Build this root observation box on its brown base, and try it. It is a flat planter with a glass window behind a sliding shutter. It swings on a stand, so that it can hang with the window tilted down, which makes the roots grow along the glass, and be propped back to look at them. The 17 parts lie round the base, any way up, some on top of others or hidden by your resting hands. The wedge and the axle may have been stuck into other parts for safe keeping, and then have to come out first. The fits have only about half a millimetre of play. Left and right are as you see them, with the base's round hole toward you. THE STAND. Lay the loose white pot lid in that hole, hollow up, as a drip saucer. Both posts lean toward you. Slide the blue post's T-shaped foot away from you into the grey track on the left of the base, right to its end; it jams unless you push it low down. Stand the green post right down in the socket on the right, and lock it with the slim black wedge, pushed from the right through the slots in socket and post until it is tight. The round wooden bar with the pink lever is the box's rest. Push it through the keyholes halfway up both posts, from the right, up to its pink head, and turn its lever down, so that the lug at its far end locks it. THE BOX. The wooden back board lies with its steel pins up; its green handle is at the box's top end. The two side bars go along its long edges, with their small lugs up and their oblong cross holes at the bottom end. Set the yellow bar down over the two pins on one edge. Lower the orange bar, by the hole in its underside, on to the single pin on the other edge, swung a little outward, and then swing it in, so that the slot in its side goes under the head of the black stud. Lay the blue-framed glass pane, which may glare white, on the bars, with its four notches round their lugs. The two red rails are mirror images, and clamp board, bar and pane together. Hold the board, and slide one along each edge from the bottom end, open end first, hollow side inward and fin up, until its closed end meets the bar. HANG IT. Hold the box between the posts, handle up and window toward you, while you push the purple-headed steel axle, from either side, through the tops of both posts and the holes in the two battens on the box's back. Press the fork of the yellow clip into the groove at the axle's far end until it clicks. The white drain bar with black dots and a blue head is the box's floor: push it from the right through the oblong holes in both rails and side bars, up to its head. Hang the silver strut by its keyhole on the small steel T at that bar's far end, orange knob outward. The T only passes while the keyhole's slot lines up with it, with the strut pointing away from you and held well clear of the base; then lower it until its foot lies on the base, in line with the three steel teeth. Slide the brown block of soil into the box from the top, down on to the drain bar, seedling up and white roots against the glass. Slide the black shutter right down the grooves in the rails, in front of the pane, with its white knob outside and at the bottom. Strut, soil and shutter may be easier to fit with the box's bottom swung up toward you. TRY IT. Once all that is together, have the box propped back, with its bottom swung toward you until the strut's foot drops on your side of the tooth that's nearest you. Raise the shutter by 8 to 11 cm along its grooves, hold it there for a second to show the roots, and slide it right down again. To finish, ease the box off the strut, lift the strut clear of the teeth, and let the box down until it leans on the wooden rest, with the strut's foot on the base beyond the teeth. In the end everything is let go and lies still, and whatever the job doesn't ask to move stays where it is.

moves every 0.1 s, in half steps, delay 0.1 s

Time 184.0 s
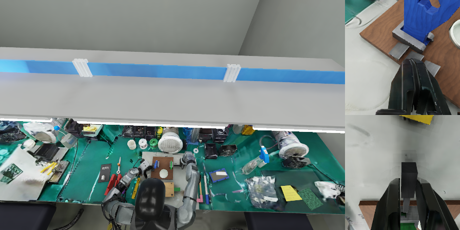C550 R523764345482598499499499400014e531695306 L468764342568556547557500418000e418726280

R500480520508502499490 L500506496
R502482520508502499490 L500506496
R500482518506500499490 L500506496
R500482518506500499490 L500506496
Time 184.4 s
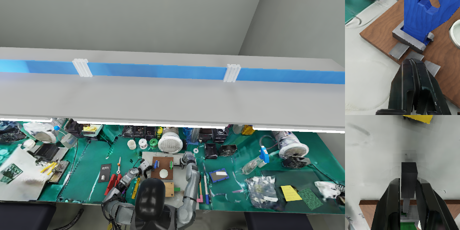C550 R523764345482598499498499400014e531694306 L468764342568556547557500418000e418726280

R502482520508502499490 L500506496
R500484518506502499490 L500506496
R499484516 L500506496
R502482518506502499490 L500506496
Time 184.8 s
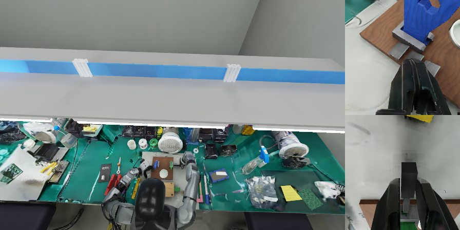C550 R523764345482598500498499400014e531695306 L468764342568556547557500418000e418726280

R499484516506502501490 L500506496
R499484516506502501490 L500506496
R499484516506502501490 L500506496
R499482516506502499490 L500506496
R499484516506502499490 L500506496
R501482516506502499490 L500506496
R502480520508502501490 L500506496
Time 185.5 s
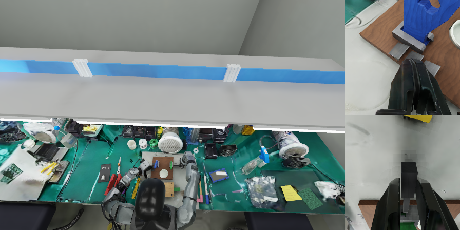C550 R522764345482598499499499400014e531695306 L468764342568556547557500418000e418726280

R500482520508502501490 L500506496
R500482520508502499490 L500506496
R500482520508502499490 L500506496
R500482518506502499490 L500506496
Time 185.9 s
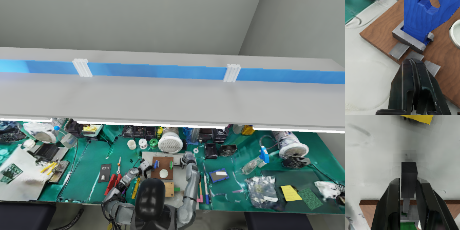C550 R523764345482598499498499400014e531695306 L468764342568556547557500418000e418726280

R498482518506500499490 L500506496
R500482518506500499490 L500506496
R498482518506500501490 L500506496
R499484516506502501490 L500506496
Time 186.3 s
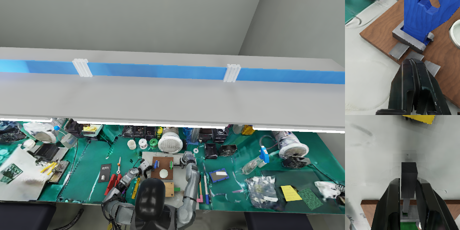C550 R523763345482598500498499400014e531695306 L468764342568556547557500418000e418726280

R499484516508502501490 L500506496
R497484516506502501490 L500506496
R498482518506502499490 L500506496
R500480522508502499490 L500506496
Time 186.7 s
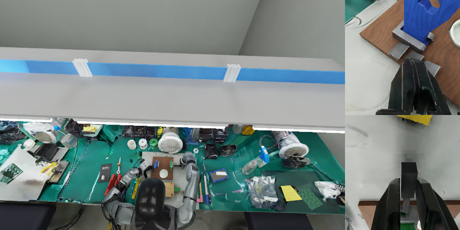C550 R523764345482598499498499400014e532695306 L468764342568556547557500418000e418726280

R498482518506502499490 L500506496
R498482518508500501490 L500506496
R498480520508500499490 L500506496
R498478520508500499490 L500506496
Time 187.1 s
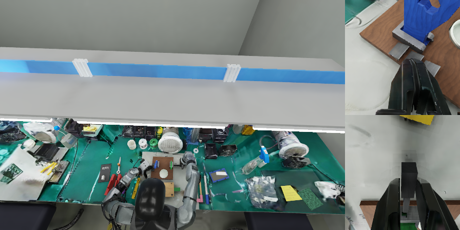C550 R523764345482598499498499400014e531695306 L468764342568556547557500418000e418726280

R500478522508502499490 L500506496
R500478520508502499490 L500506496
R500480520508502499490 L500506496
R500480520506500499490 L500506496
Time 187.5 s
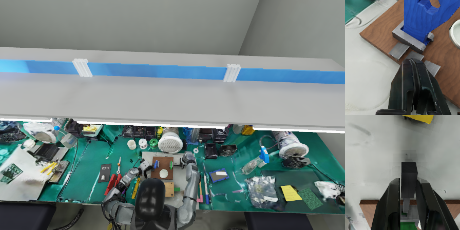C550 R523764345482598499498499400014e531695306 L468764342568556547557500418000e418726280

R502480520506500499490 L500506496
R502480520508502499490 L500506496
R499482516506502501490 L500506496
R499482516506502499490 L500506496
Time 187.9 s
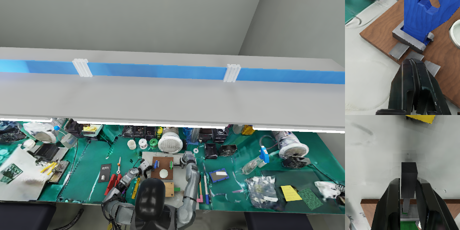C550 R523763345482598499499499400014e531695306 L468764342568556547557500418000e418726280

R500480520508502499490 L500506496
R498482520508502499490 L500506496
R498482520508500499490 L500506496
R500480522508502499490 L500506496
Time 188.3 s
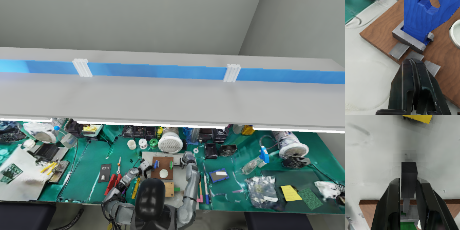C550 R523764345482598499498499400014e531695306 L468764342568556547557500418000e418726280

R500480520508500499490 L500506496
R500482518506500499490 L500506496
R498482518506500499490 L500506496
R500482520508502499490 L500506496
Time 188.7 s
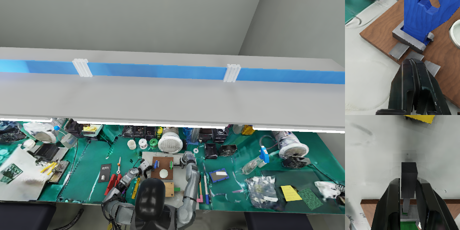C550 R523763345482598499498499400014e531695306 L468764342568556547557500418000e418726280

R499484516506502501490 L500506496
R499484516506502501490 L500506496
R500482518508502499490 L500506496
R500482518508502499490 L500506496
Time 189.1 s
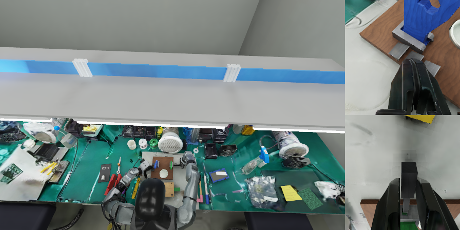C550 R523763345482598499499499400014e531695306 L468764342568556547557500418000e418726280

R500482518506502499490 L500506496
R502480520508502499490 L500506496
R502480522508502499490 L500506496
R499482516 L500506496
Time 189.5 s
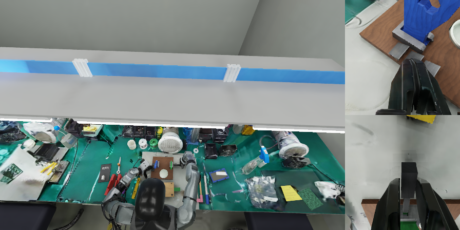C550 R523763345482598500498499400014e531695306 L468764342568556547557500418000e418726280

R502480520506500499490 L500506496
R500482518506500499490 L500506496
R500482520508502499490 L500506496
R497484516506502501490 L500506496
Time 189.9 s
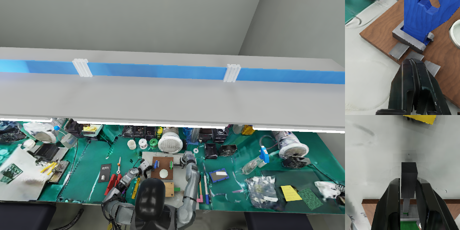C550 R523763346483598500498499400014e531695306 L468764342568556547557500418000e418726280

R497484516506502501490 L500506496
R500480520508502499490 L500506496
R500482518508502499490 L500506496
R500482518506502499490 L500506496
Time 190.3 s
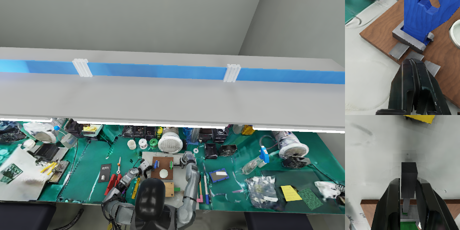C550 R523763345482598499499499400014e531695306 L468764342568556547557500418000e418726280

R502480520508502499490 L500506496
R502480522508502499490 L500506496
R499482516506500501490 L500506496
R500480520508500499490 L500506496
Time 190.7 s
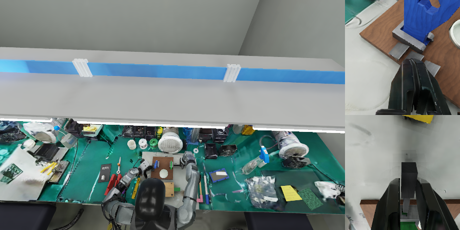C550 R523763345482598499498499400014e531695306 L468764342568556547557500418000e418726280

R500482518506500499490 L500506496
R502484518506502499490 L500506496
R502482518508502499490 L500506496
R499484516506502499490 L500506496
